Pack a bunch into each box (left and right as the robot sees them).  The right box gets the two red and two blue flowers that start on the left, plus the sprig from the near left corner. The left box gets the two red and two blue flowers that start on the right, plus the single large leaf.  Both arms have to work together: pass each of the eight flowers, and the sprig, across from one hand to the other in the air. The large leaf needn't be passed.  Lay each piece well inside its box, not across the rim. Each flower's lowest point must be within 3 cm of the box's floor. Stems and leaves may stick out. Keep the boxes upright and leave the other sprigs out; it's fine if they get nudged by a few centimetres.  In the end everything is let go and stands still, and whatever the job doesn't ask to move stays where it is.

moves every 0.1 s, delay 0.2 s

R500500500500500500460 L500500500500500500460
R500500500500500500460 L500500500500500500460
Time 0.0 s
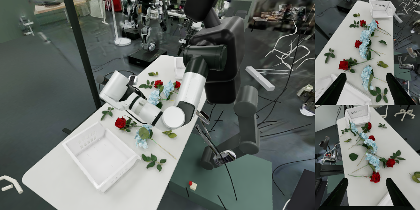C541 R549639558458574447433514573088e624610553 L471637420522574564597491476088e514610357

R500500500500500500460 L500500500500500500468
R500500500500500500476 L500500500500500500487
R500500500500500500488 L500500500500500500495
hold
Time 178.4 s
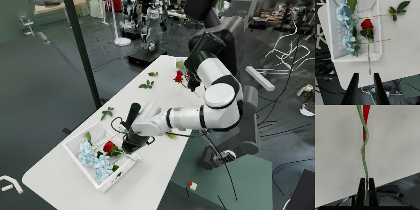C541 R574703529499600500581501559006e633620537 L470663358467594512571516568031e547577336

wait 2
R493499499499500501495e497502500
R470494496498500505495e486509500
R438486492496499511495e471518500
R410475486494497517494e456523500
R392461479493495521495e444524500
R384446471491493523494e434521499
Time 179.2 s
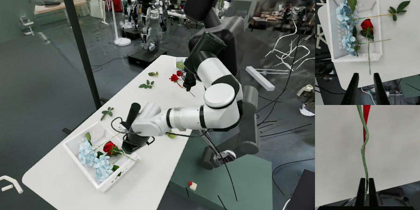C541 R558699527490599496580511560006e625624537 L470663358467594512571516568031e547577336

R385433463490490524495e428515497
R395425457491489523494e427508494
R412422454492488521494e431501492
R431427455493487518494e440496491
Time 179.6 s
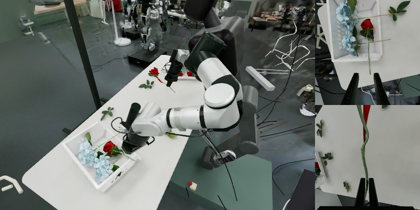C541 R515678514462591480565541564006e601631536 L470663358467594512571516568031e547577336

R451440463494490514495e454493492
R471462476497494509495e472495494
R488484490499497504495e488497497
R497496497
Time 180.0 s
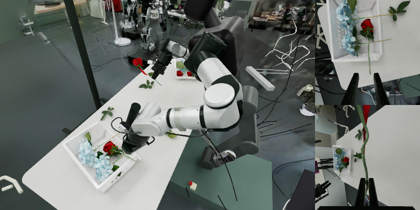C541 R491652498448578465544559567006e580630533 L470663358467594512571516568031e547577336

R499498499
R499498499
R499498499
R499499499
R499499499
hold
L501502505501499499500e499503500
L503506518505497498500e501512501
L506512539512496498500e503524503
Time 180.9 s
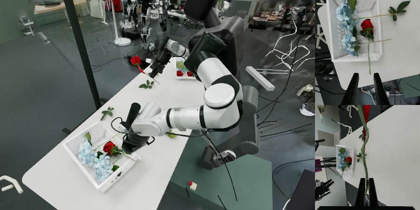C541 R489650497447577464542561568006e577630533 L471663358467594512571516569031e547578337

L509516559518495497500e504536507
L511516579522494495500e501546511
L511511598525496493500e497554517
L514503613528499492500e492559524
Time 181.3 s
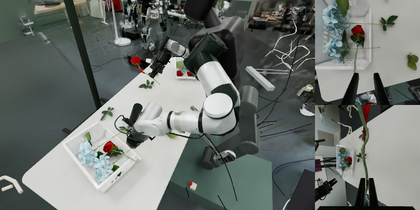C541 R489650497447577464542561568006e577630533 L474668375470592527566499576031e548589339

L516491623529501491500e488559532
L521478626529504491500e484557538
L525465623527508492500e481551542
L530456611524510492500e479543544
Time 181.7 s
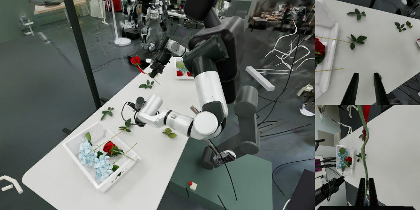C541 R489650497447577464542561568006e577630533 L480668420481578559561462570031e545611349

L532452597522511493500e480535544
L532455577518510495500e483527539
L527463555513508497500e487518531
L517475532507506499500e491510520
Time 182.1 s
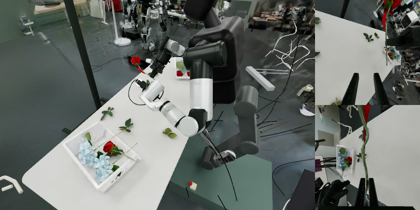C541 R489650497447577464542561568006e577630533 L492652462498556583562435545031e537627365

L507489513503503500500e495504509
L501496504
L500498502
L500499502
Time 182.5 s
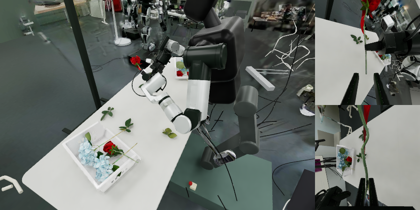C541 R489650497447577464542561568006e577630533 L497644473504548587563431535031e534631373

L500499502
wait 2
L498509515500499499500e498506512
L499527543e494515535
L504531551500501500500e494516540
L506516530e496508523
L502504508
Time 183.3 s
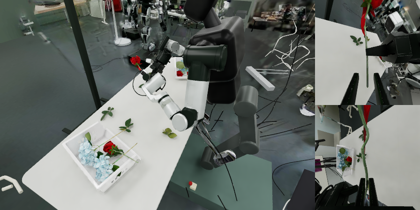C541 R489650497447577464542561568006e577630533 L497651484503548588563431536031e533634379

hold
hold
hold
L500501500500500500469
L500501500500500500469
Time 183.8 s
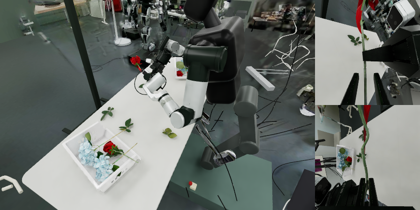C541 R489650497447577464542561568006e577630533 L498653489505548588563431535031e532636384

L500501499500500500482
hold
hold
hold
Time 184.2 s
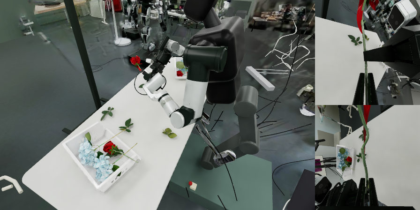C541 R489650497447577464542561568006e577630533 L497653489504548588563431535005e532636384

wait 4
R500499501500500500527
R501497502500500500527
R507487505500500500519
R512477509
R518464514
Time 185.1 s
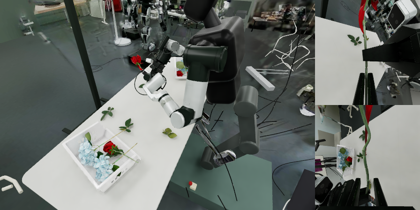C541 R490649497447577464542561568029e577629534 L498653489505548588563430534004e532636384

R522456517
R513471512
R503491506e501493511
Re502496507
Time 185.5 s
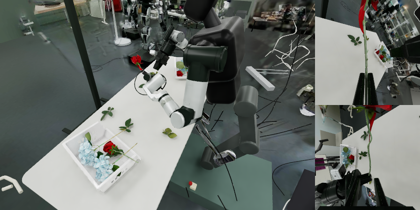C541 R497635502447577463542561567031e577626538 L498653489505548588563431534004e532636384

R501501501
hold
hold
L495504496499499500497e500499498
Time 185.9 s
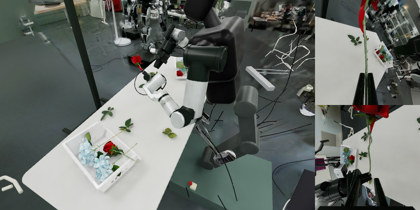C541 R497634502447576464541561568031e577625541 L498653489505548588563431534004e532636384

L484515482496497503497e501497491
L468531461491495506497e502493480
L455544439487492509497e503489471
L446549419483491511497e505484465
L443549399480492513497e505479461
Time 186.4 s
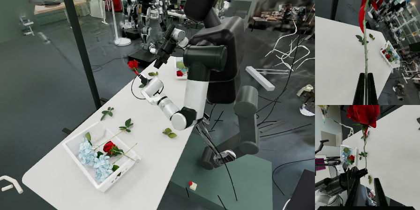C541 R497634502447577464542561568031e577625541 L489661478497555583566439543004e533634378

L442541384478493515497e505474459
L446531372475493515497e506470459
L451518368474495515497e505467462
L457505370475497514497e504465466
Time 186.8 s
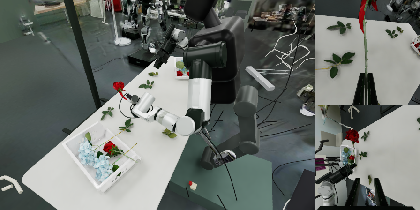C541 R497634502447577464542561568031e577625541 L467678436476574563571469563004e535625363

L463492379476498512497e502465470
L470483393478499511497e501468476
L476479413482500509497e501472482
L484482436486500506497e500479487
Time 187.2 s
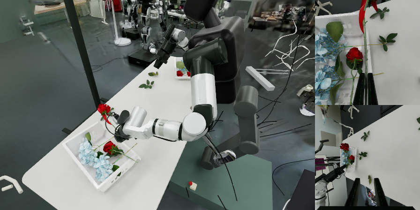C541 R497634502447577464542561568031e577625541 L450678386459585534573508568004e536611350

L490488462492500504497e500487493
L496496484497500502497e500495497
L499500495
hold
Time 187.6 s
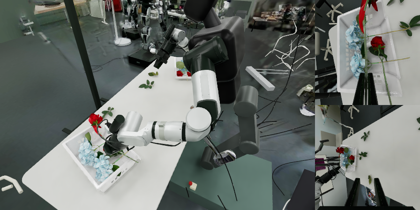C541 R497634502447577464542561568031e577625541 L445672364452586520572525565004e536604345

hold
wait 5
L501506502498500497497e495502502
L503521508494501491497e483509508
L502534513489502485497e469516516
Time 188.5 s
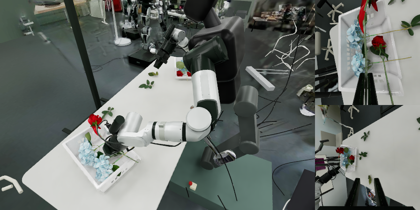C541 R497634502447577464542561568031e577625541 L445673363453586519572526565004e535604345

L499536513483502483497e459517523
L494526508479501485497e457514526
L490512503480500490497e463509524
L490503501487500495497e476504516
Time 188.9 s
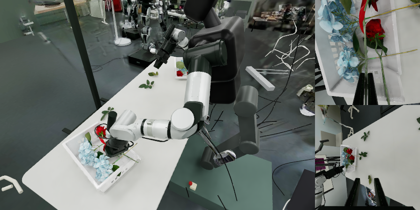C541 R497634502447577464542561568031e577625541 L446685365473596500578522559004e524609351

L494500502495500498497e489501507
L498499501
hold
hold
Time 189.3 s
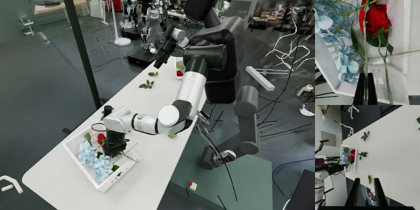C541 R497634502447577464542561568031e577625541 L443687366480597486579525555004e515611357

hold
L500498501500500500529
L500497501500500500529
L502485504500500501521
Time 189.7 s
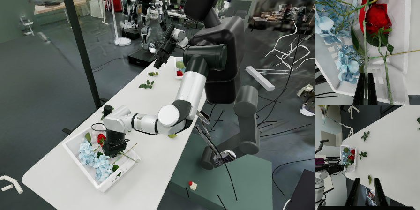C541 R497634502447577464542561568031e577625541 L443687365480597485579525556008e515610356

L505473505
L503459503
L501451501
L499447500
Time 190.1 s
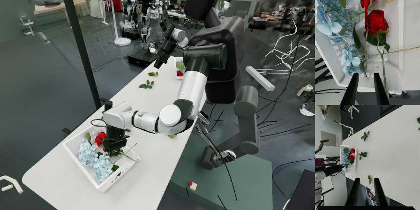C541 R497634502447577464542561568031e577625541 L445679367480597485579525556032e516607354

L500448500
L500448500
L499448501
L499469500
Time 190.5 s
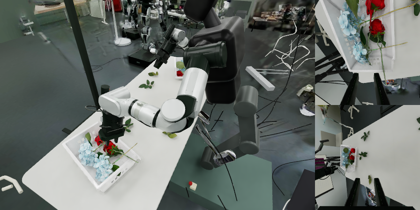C541 R497634502447577464542561568031e577625541 L445659367480597485579525556032e515599349

L499490500
L502501500
hold
hold
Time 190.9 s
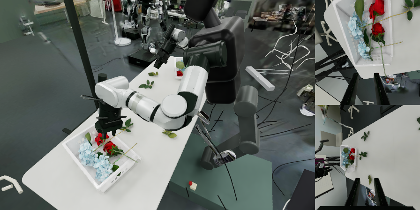C541 R497634502447577464542561568031e577625541 L444648367479597485579526556032e514594347

hold
hold
hold
hold
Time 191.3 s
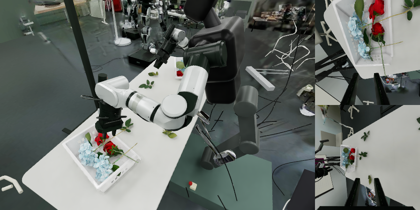C541 R497634502447577464542561568031e577625541 L445648367479597485579526556032e514594347

hold
hold
hold
hold
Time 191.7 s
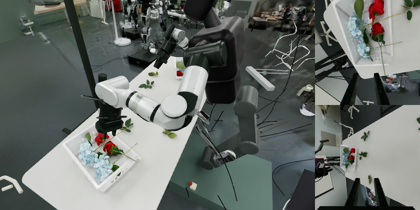C541 R497634502447577464542561568031e577625541 L445648367479597485579526556032e514594347

hold
hold
hold
hold
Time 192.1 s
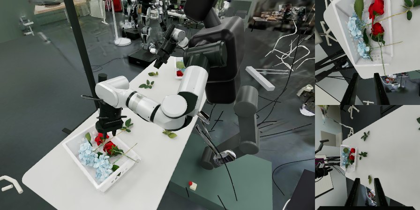C541 R497634502447577464542561568031e577625541 L445648367479597485579526556032e514594347

done
